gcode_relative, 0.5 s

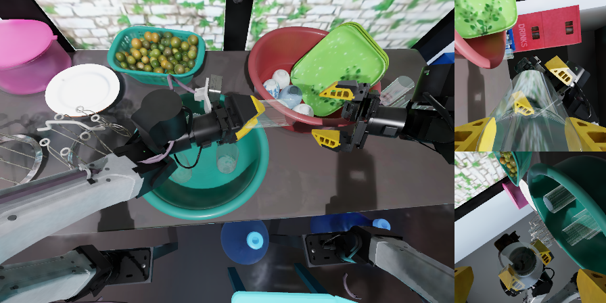R 282 -205 243, 43 84 -34, -58 -3 -81, 79. L 280 -57 251, 29 -96 -3, -12 -7 99, 51. Camera 65 29 570, 39 -7 -92, -7 -100 4

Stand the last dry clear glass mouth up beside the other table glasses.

T1 G91 G1 X1.2 Y12.1 Z1.3 A0.7 B-0.2 C-0.3 S78.6
T2 G91 G1 X-0.1 Y-13.8 Z0.7 A-2.9 B-0.2 C-1.6 S39.6
